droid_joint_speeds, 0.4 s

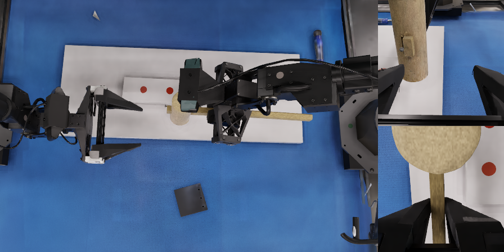R joints -1 3 28 1 37 1, 14 -64 108, 2 34 -94, 100 -5 0, 10. L joints -6 17 67 -6 -85 1, -22 86 123, -1 -100 -5, -100 1 0, 65. Camera -159 3 794, 21 -3 -98, 1 -100 4

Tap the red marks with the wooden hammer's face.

[0.18, 0.17, -0.25, -0.08, 0.17, 0.23, 1.00, 0.00, 0.00, 0.00, 0.00, 0.00, 0.00, 0.00]
